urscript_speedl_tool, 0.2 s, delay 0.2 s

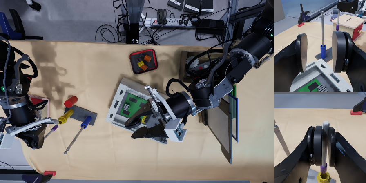R -304 329 -280, 0 12 -99, -100 0 0, 7. L -17 297 -205, -87 -13 -47, -47 -1 88, 29. Camera 553, -2 95 -32, 100 2 0

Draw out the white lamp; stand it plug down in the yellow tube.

speedl(in_tool([-0.032, 0.006, -0.002, 0.00, 0.00, 0.00]), a=5) # right
rq_move(255) # right
speedl(in_tool([0.000, 0.000, 0.000, 0.00, 0.00, 0.00]), a=5) # left
rq_move(168) # left
